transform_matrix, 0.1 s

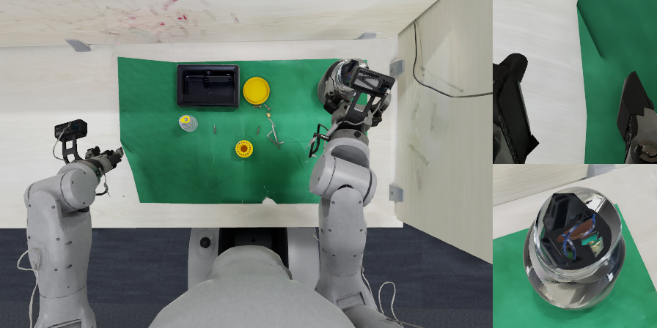R 460 -226 212, 83 -27 -49, -31 -95 0, 119. L 312 403 78, 34 9 -94, 28 -96 1, 47. Camera 304 -3 843, -2 4 -100, 0 -100 -4
right matrix: 0.463 -0.314 0.829 0.460 -0.157 -0.949 -0.272 -0.226 0.872 -0.004 -0.489 0.212; gripper: 0.119
left matrix: 0.900 0.277 0.337 0.312 0.262 -0.961 0.092 0.403 0.350 0.005 -0.937 0.078; gripper: 0.047

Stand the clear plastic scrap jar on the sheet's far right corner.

right matrix: 0.460 -0.310 0.832 0.448 -0.158 -0.951 -0.267 -0.220 0.874 -0.008 -0.486 0.247; gripper: 0.120
left matrix: 0.902 0.270 0.337 0.307 0.252 -0.963 0.099 0.408 0.351 -0.004 -0.936 0.113; gripper: 0.048
